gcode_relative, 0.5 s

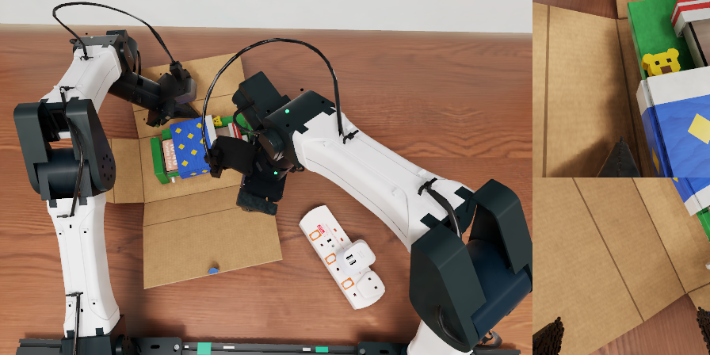R 290 35 125, -1 33 -94, 99 -14 -6, 85. L 493 179 40, 2 -72 -69, -100 -3 1, 0. Camera 43 1 750, 39 1 -92, 2 -100 -1

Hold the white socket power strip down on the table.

T1 G91 G1 X-16.1 Y-45.8 Z-8.6 A-11.8 B8.0 C-14.4 S86.3
